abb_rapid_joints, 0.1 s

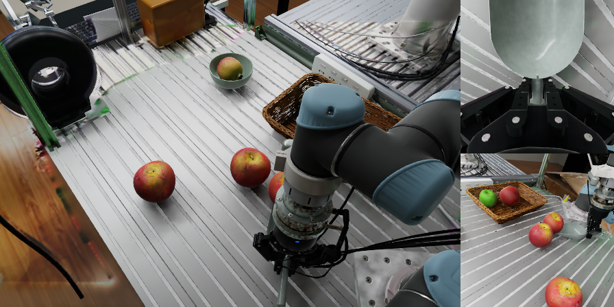R joints -1 -120 133 -96 -81 50, 219 160 44, -13 16 -98, -78 -63 0, 17. Camera 121 391 712, 46 -39 -80, -64 -77 1
MoveAbsJ [-0.9,-119.6,133.4,-96.3,-80.8,50.3], vmax, fine, tool0;
g_MoveTo 17.0;

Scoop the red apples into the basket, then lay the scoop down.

MoveAbsJ [-4.7,-114.6,131.2,-99.6,-79.9,55.4], vmax, fine, tool0;
g_MoveTo 0.0;
